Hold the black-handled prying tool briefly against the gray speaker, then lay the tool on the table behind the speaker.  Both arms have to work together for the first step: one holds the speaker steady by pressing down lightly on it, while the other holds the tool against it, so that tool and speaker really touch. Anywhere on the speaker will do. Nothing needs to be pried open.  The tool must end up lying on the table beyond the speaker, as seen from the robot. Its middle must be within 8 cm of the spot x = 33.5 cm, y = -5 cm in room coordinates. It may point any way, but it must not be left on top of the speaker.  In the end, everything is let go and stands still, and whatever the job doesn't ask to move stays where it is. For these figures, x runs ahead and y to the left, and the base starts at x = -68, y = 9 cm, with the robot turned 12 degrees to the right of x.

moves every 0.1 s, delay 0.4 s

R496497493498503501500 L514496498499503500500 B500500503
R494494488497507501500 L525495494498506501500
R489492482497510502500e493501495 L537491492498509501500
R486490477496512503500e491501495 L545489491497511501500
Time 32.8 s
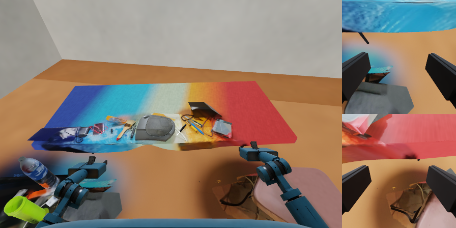C543 R603694384500568573600501499072e610653254 L397703371500566575600501499072e392656239 E500543

R485489475495513503500 L551488491497513502500
R483488474494514504500 L554486490497514502500
R480488470493515504500 L560484489496515501500
R479486468494516505500 L566483489496516501500
R477485467494517505500e476497502 L567482489497516502500
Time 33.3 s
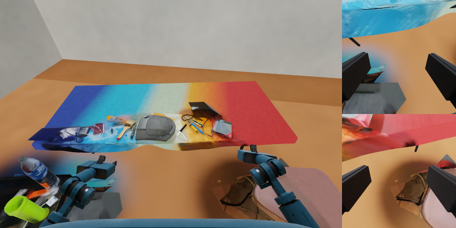C543 R598691374509574566598505481072e603654252 L415697368510569571599504483072e393657241 E500543

R477486467493517505500e482496507 L568481488497516502500
R479485469493516504500 L569481488496516502500
R479485468493517504500 L568482489496516502500
R477485467493517505500e478493508 L569481488496517501500e520489539
R477485466493518505500e484493510 L570481488496517502500e521486543
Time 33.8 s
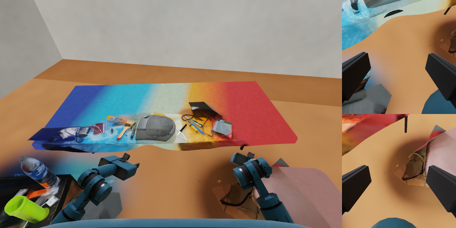C543 R586684352521586547585508447072e584653252 L454686361528575560588505452072e401656253 E500543

R481485469494516504500 L564482490497516502500
R480487472495515504500 L559483491497514502500
R483489476495514503500e488494507 L551486492497512502500
R485490479496511503500e501497512 L545488493497511501500e518481529
R490491484497509502500 L537491493498509501500e513482527
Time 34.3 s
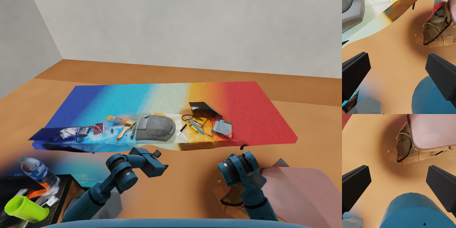C543 R574677332525593525562504422072e572650255 L493674354543579543568503426072e414650272 E500543

R492492487497508502500 L530493496499508502500
R495495493499505501500e507500509 L517498497498504501500
R499498500 L504501499
R502499502 L499503500
R502499503 L498504500e494499504
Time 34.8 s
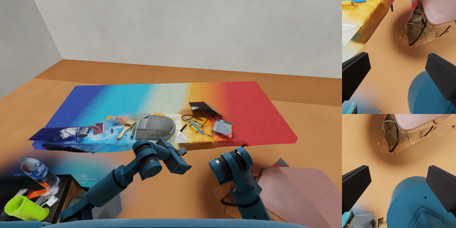C543 R567672321524596512544500410072e566647257 L515667350548582531553501415072e426642285 E500543

R502500503e505500504 L498505500e494499504
R502500502 L497505500
R502500501 L497504500
R500500501 L499503500
hold
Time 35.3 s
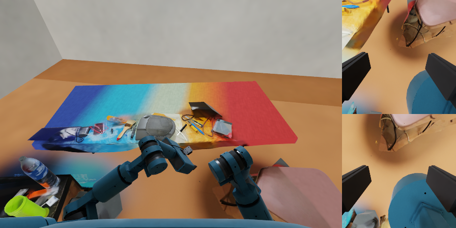C543 R566671319523597511542500409072e568647259 L519666350549582529551501414072e428639288 E500543

hold
B505499504
B509498508
B514497512
B517496514
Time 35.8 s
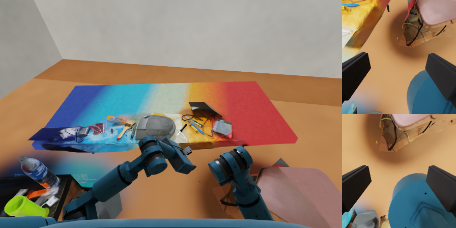C543 R566671320524597511542500409072e568647261 L518667350549582529551500414072e428639289 E500543

B518495514
B519495515
B519494515
B519494515
B518494515
B518495515
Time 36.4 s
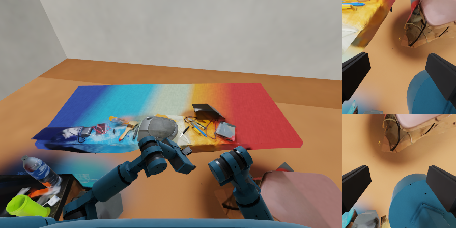C542 R565671320524596511542500409072e567647260 L517666350549582529551500414072e426639289 E500543

B518495515
B518495515
B518495515
B518495515
B518495515
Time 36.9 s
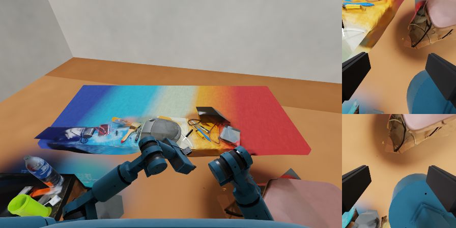C542 R564669326524596511543500410072e568645266 L516665355548582530552500415072e426637293 E500543

B519495515
B519495515
B519495515
B518494515
B518494515
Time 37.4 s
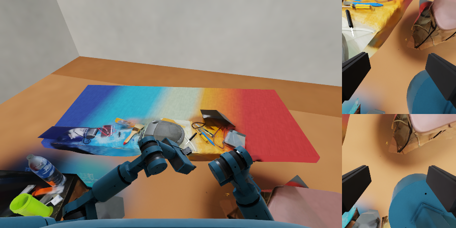C543 R564671322524596511543500410072e568647262 L516667352548582530552500415072e427639289 E500543

B518494515
B518495515
B518495515
B518495515
B518495515
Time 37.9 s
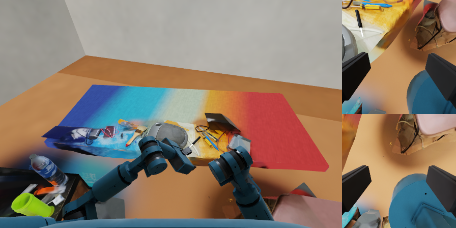C543 R565671322524596511542500409072e568647262 L517666352548582529551500414072e426639290 E500543

B518495515
B518495515
B518495515
B518494515
B518494515
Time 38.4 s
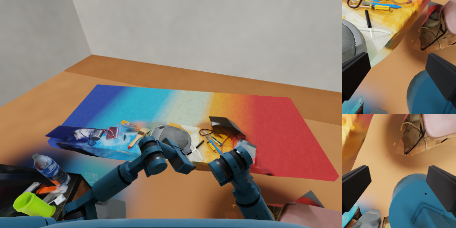C543 R564670320524596511541500409072e566647260 L516666351549582529550500414072e425639290 E500543

B518494515
B518495515
B518495515
B518495515
B518495515
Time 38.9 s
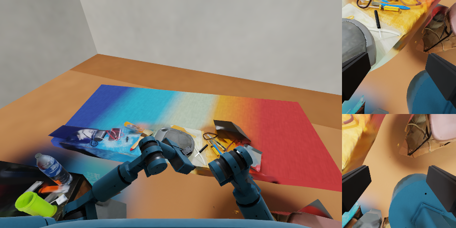C542 R569666320524596511542500409072e572642260 L521662350548582529551500414072e430634288 E500543

B519495515
B519495515
B519495515
B518495515
B518495515
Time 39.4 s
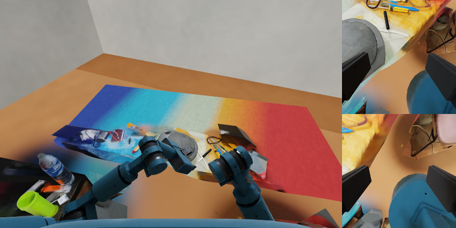C544 R565676319524596511543500410072e568652259 L517671349548582530552500415072e427644286 E500543

B518495515
B518495515
B518495515
B518496515
B518496515
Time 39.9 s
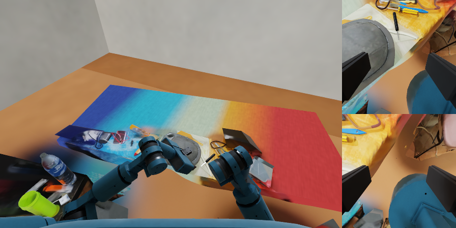C543 R564673321524596511542500409072e567649261 L517668351548582529551500414072e426641289 E500543

B519496515
B519496515
B519496514
B519497515
B519497515
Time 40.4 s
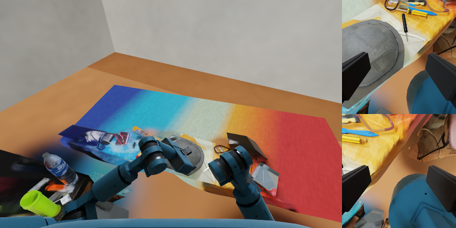C543 R564674323524596511542500409072e567650263 L516670353548582529552500414072e426642291 E500543

B519497515
B519497515
B518496515
B518496515
B518497515
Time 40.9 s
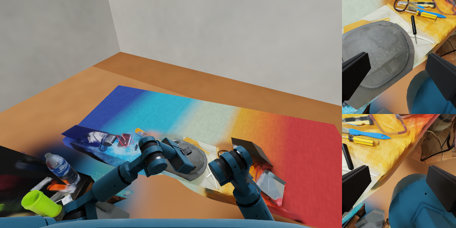C542 R565667322524596511542500409072e568643262 L517663353549582529551500414072e427635291 E500543

B519497515
B519497515
B519497515
B519496515
B519496515
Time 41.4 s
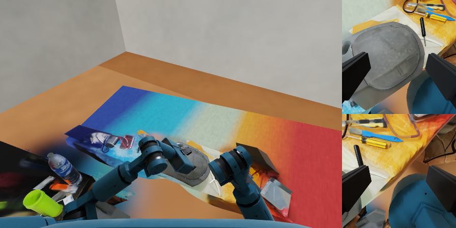C543 R564672320524596511543500410072e567648260 L516668349548582530552500415072e426640287 E500543

B519496515
B519497515
B519497515
B519497515
B518497515
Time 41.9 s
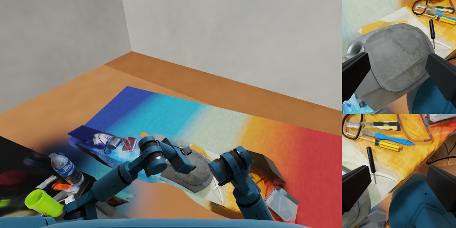C543 R567670321524596511542500409072e570646262 L519666351548582529551500414072e429638289 E500543

B518497515
B518496515
B519496515
B519496515
B519497515
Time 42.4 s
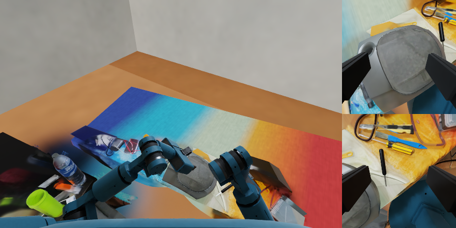C543 R562669319524596511543500410072e565645259 L514665349548582530552500414072e424637287 E500543

B519497515
B514498511
B509499506
hold
hold
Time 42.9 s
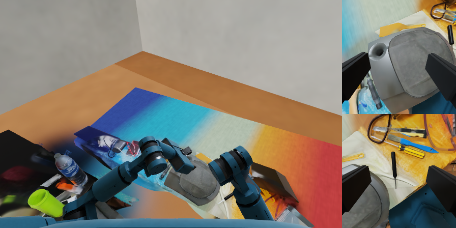C543 R561670320524596511542500409072e564646259 L513666350548582529551500414072e423638288 E500543

hold
hold
hold
R500507500499499502462 L503501498500500500460
R501513500497498504462 L506503496500501500460
